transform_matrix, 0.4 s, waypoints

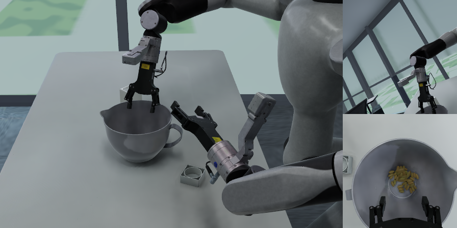R 471 -144 155, 19 42 -89, 91 -41 0, 68. L 355 155 308, 40 -89 22, -77 -46 -44, 68. Camera 437 1034 806, -4 -87 -50, -100 5 0
right matrix: 0.361 0.913 0.189 0.471 0.813 -0.407 0.416 -0.144 0.457 0.003 -0.890 0.155; gripper: 0.068
left matrix: -0.494 -0.771 0.402 0.355 -0.010 -0.457 -0.889 0.155 0.869 -0.444 0.218 0.308; gripper: 0.068

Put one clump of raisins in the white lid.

right matrix: 0.323 0.943 0.085 0.484 0.917 -0.334 0.218 -0.114 0.234 0.008 -0.972 0.090; gripper: 0.069
left matrix: -0.494 -0.770 0.403 0.356 -0.011 -0.458 -0.889 0.155 0.869 -0.444 0.217 0.308; gripper: 0.069
